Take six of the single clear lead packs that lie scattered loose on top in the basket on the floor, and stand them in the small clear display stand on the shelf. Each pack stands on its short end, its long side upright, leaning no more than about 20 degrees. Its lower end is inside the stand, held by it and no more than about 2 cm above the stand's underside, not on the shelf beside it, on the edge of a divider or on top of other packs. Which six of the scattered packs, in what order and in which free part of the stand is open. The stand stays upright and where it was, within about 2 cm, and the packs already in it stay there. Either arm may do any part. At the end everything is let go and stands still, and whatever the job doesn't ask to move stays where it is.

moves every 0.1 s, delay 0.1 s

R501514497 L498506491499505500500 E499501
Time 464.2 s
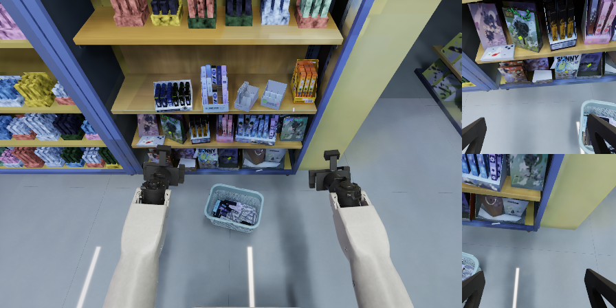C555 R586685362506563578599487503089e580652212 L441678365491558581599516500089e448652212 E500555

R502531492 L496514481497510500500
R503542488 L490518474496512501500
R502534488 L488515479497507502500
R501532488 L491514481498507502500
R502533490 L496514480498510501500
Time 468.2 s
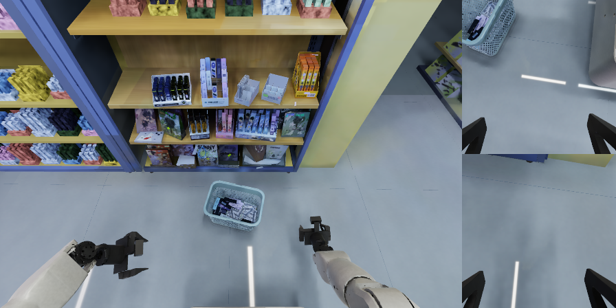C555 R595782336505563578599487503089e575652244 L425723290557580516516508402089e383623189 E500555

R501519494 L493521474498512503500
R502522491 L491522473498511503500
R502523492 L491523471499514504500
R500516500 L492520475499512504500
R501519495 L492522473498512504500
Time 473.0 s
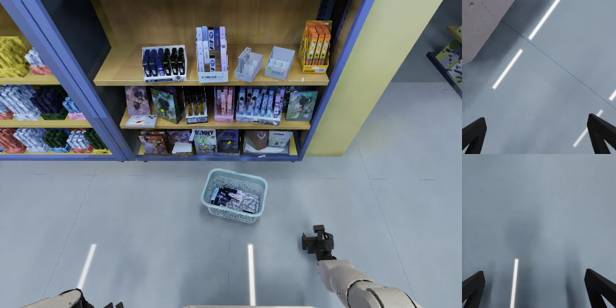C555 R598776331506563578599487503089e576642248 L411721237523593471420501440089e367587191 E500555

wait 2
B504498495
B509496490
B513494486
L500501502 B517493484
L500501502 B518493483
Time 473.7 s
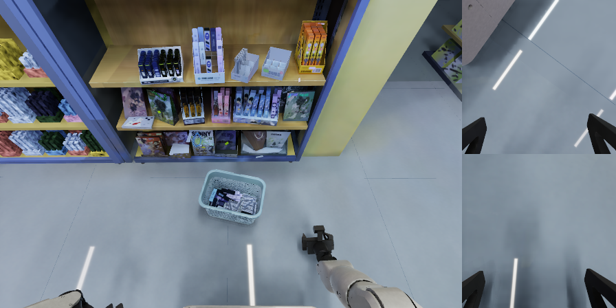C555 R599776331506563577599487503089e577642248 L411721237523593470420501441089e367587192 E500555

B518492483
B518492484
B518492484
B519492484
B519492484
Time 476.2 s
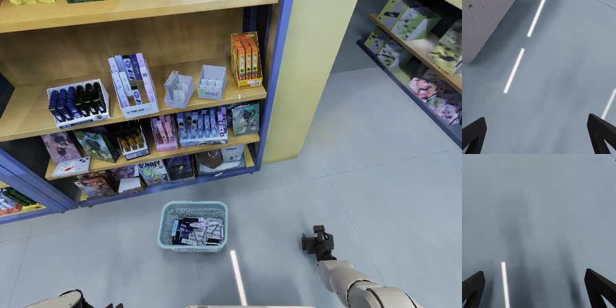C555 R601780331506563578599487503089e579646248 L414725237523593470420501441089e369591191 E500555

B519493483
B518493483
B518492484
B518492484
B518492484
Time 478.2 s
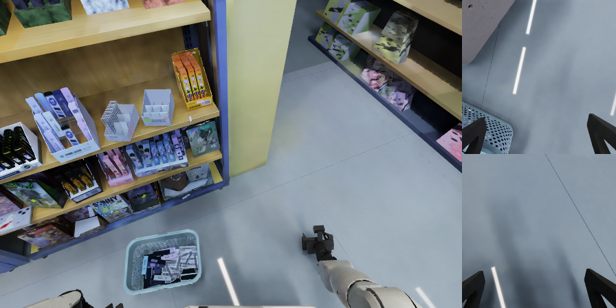C554 R603778334506563578599487502089e580644252 L414723242523593470419501441089e370589197 E500555

B518493484
B518493483
B518493483
B519493483
B519492484
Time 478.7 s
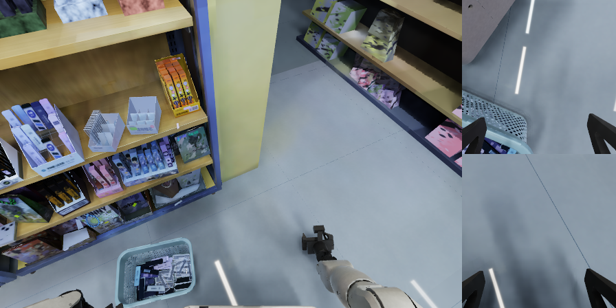C555 R596776326507563578599487502089e573643244 L407722234523593470419501441089e363588189 E500555

B519492484
B519492484
B518493484
B518493483
B518493483
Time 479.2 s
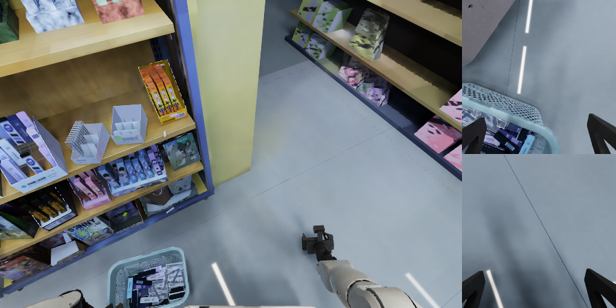C554 R599779331506563578599487502089e577645249 L411724239523593470419501441089e366590194 E500555

B518493483
B519493484
B519493484
B519493484
B518492484
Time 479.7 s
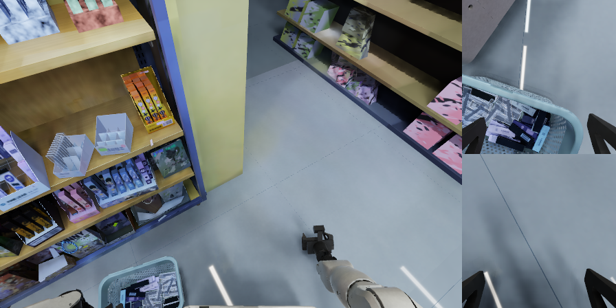C554 R593778331507563577599487502089e570644249 L405723240522593470419501442089e360589195 E500555

B518492484
B518492483
B518493483
B519493483
B519493484
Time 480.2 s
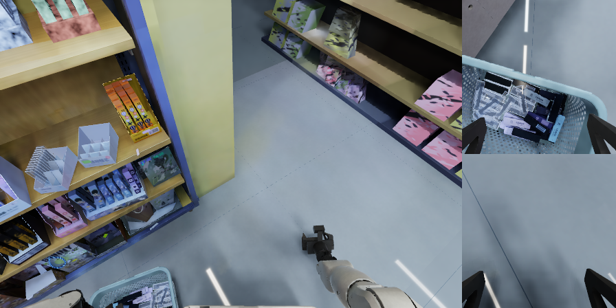C554 R601774333507563577599487502089e578640251 L413719242522593470419501442089e368585197 E500555

B519493484
B519493484
B518493483
B518493483
B518493483
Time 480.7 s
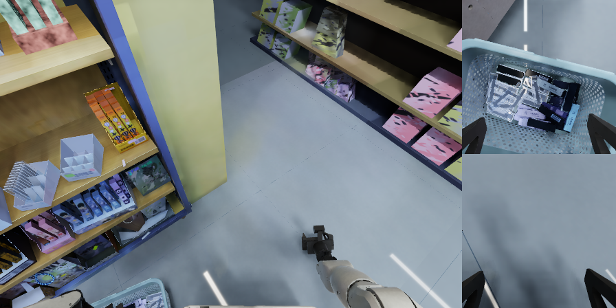C555 R596779331506563578599487503089e574645249 L408725238523593470419501441089e364591193 E500555

B518493484
B519493484
B519493484
B519493484
B518492484
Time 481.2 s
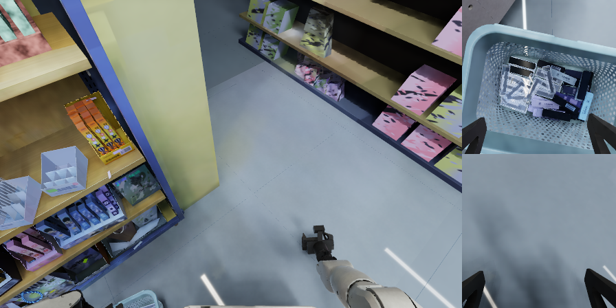C555 R600781335506563578599487502089e578647252 L412726242523593470419501441089e368592196 E500555

B518492483
B518493483
B518493484
B519493484
B514495489
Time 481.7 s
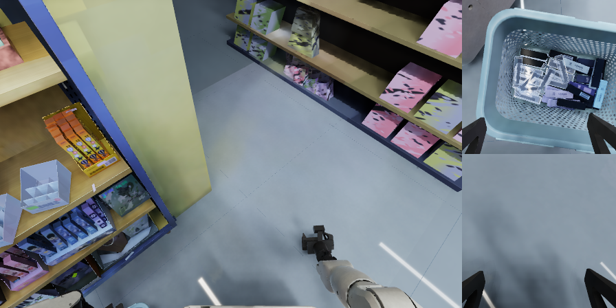C555 R597780331505563578599487504089e576646248 L411726236523593470420501440089e367592189 E500555

B509497494
B505498497
hold
hold
hold
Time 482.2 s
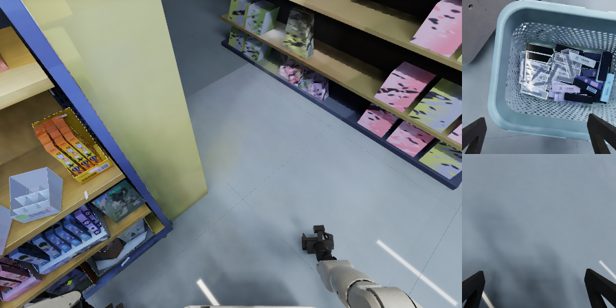C554 R597778338506563578599487503089e576644255 L410724243523593470420501440089e366590197 E500555

hold
E700514
E700514
E664506
E591500
E527500
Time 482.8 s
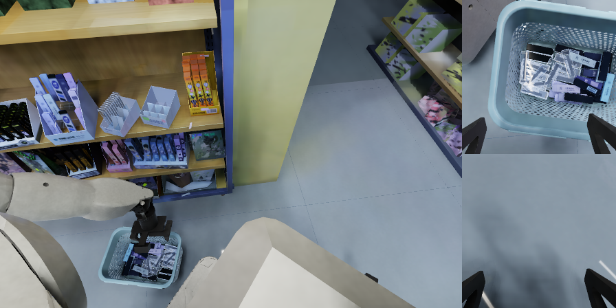C558 R639780271549563561583487446089e574646215 L431725300502593462400501497089e369591287 E535558

hold
hold
L488509496500496500460
L476517491501492500460
L468519489501492502460
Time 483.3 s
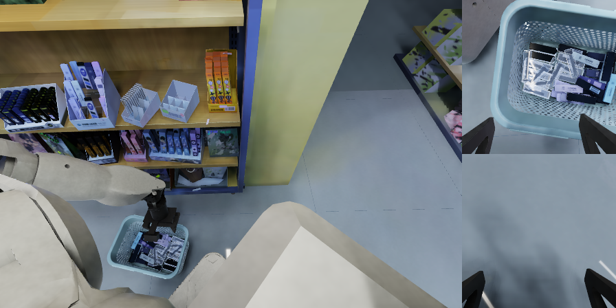C558 R643775256554563556578487439089e573642206 L438722304502593463400503502064e375587297 E540558

L466520485501492502477
L470521488501491501493
L471520489501492501500
L475525489501493501500
L478529490501493501500
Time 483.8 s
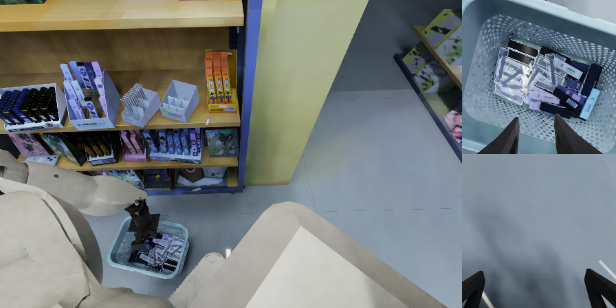C558 R643775256554563556578487439089e573642206 L423731300505594466401501488031e373586292 E540558

L482528491501493501500e503517489
L491531493500495500500e507523489
L497533500
L502533508502497499500
L506521502501497498500
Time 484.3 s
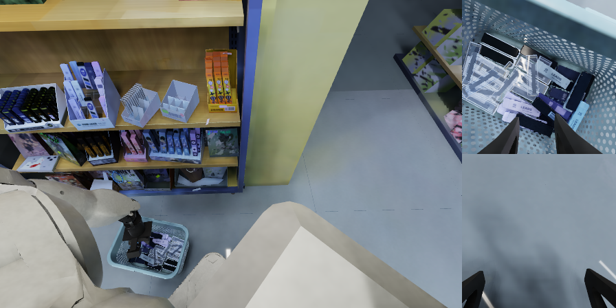C558 R643775256554563556578487439089e573642206 L415745298506594468402499481031e375595286 E540558

L503517497
L500517496
L499518501
L505515502
L505512501
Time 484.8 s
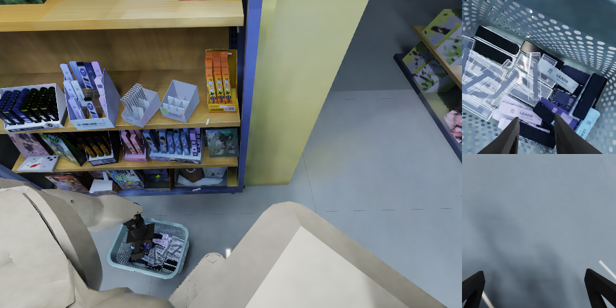C558 R643775256554563556578487439089e573642206 L415753297507594468402500479031e379603282 E540558

L502511499
L501510499
L501510499
L502510500
L502508500
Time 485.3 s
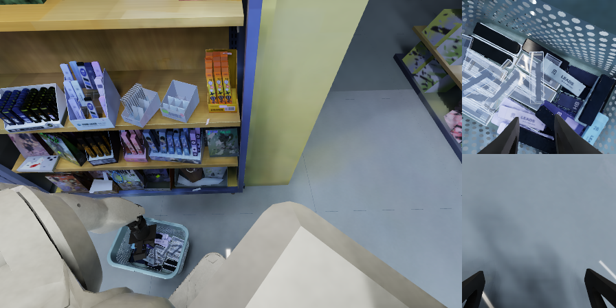C558 R643775256554563556578487439089e573642206 L416757297507594468402500479031e381607281 E540558

L502505500
L502503500
L501502499
L501502499
L501502499
L500502499
L500502499
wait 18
L500504499500499500500
L500507498
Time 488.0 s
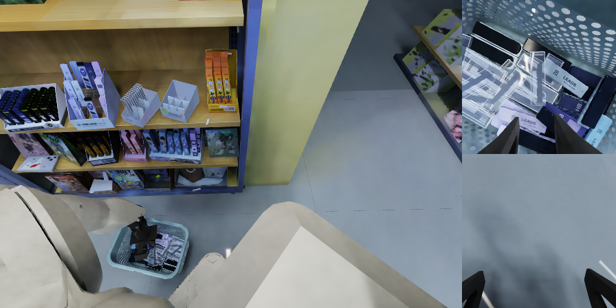C558 R643775256554563556578487439089e573642206 L416759297508594468402501479031e382608280 E540558

L501509497500499500500
L501510497
L501507498500499500500
L501507500
L500508501
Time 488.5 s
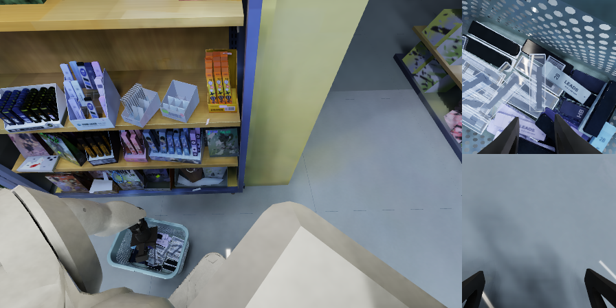C558 R643775256554563556578487439089e573642206 L416762296508594468403501477031e384611279 E540558

L501509501
L502509500
L501509499
L500509500
L501507500
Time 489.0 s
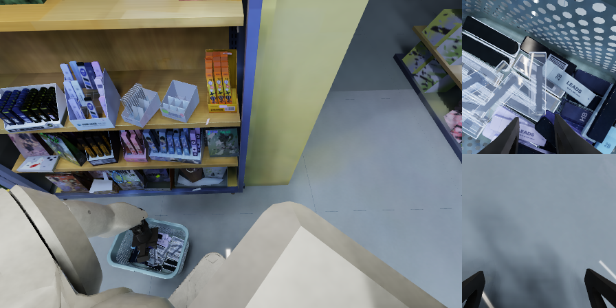C558 R643775256554563556578487439089e573642206 L416765296508594468403500477031e386614278 E540558

L501508500
L501509500
L500509500
L501509500
L501509500
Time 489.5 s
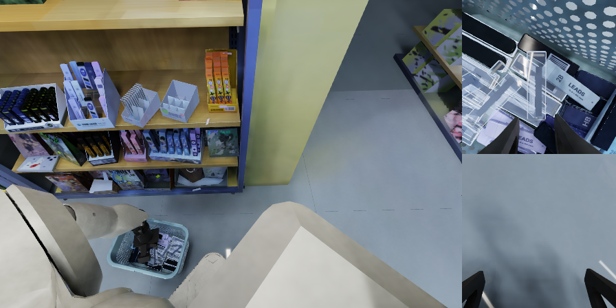C558 R643775256554563556578487439089e573642206 L416769296508594468403500477031e389617278 E540558

L501509500
L502509500
L501508500
L501508501
L500508500
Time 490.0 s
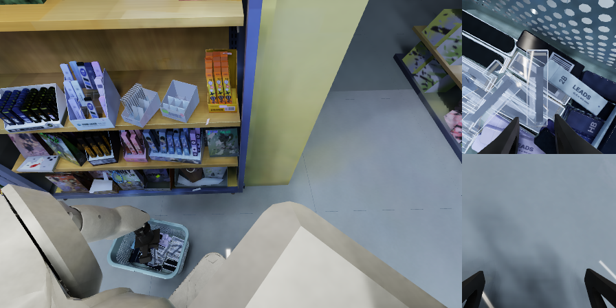C558 R643775256554563556578487439089e573642206 L416772296508594468403500477031e392620277 E540558

L500506500
L501503500
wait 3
L500503500
L499505500
L500505500
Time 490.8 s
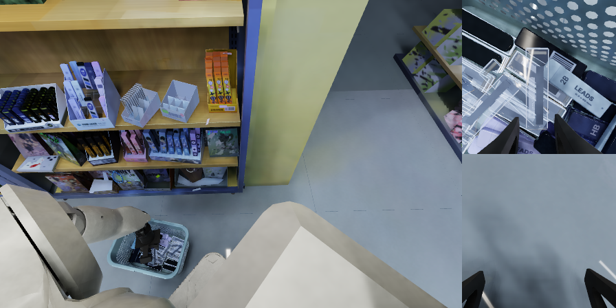C558 R643775256554563556578487439089e573642206 L416774297508595468403500477031e394621277 E540558

L501505499
L501505499
L501506499
L501506499
L502506500
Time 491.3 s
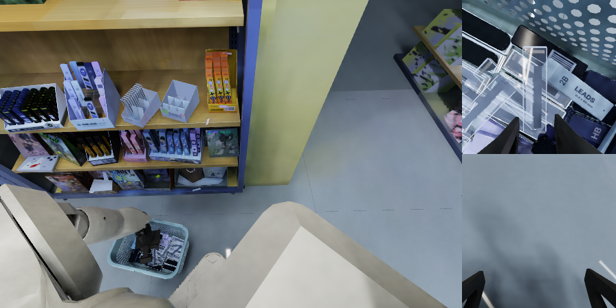C558 R643775256554563556578487439089e573642206 L416775296508595468403500477031e395623277 E540558

L501504500
L501503500
hold
hold
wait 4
L500501500500500500478
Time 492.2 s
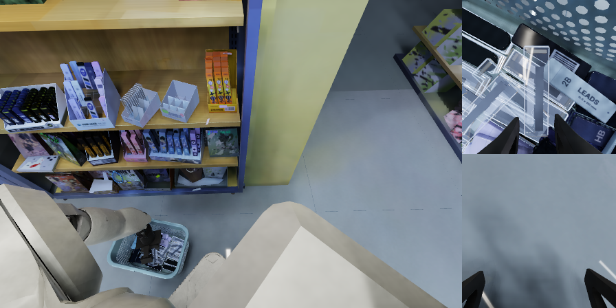C558 R643775256554563556578487439089e573642206 L416776296508594468403500477031e397624277 E540558

L500501500500500500478
L500501500500500500490
L499501500500500500490
L500501500500500500491
L499499501
L497497501
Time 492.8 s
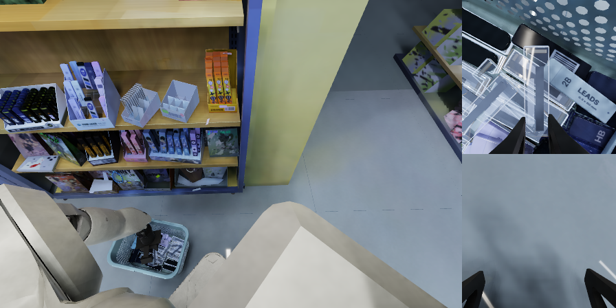C558 R643775256554563556578487439089e573642206 L416776296508594468403501477019e396623277 E540558

L498493501
L495490502
L495479502
L496471501
L495457500
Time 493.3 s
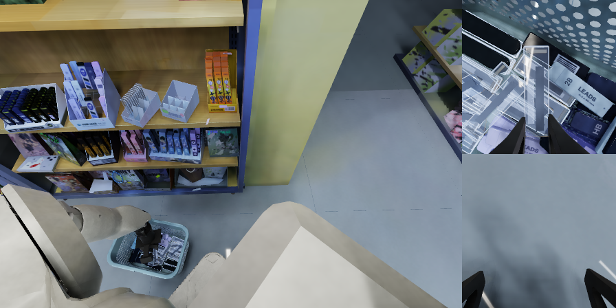C558 R643775256554563556578487439089e573642206 L418770296509594468403502477019e391618278 E540558

L493449499
L493466499
L491488499
L497501499
L503502498
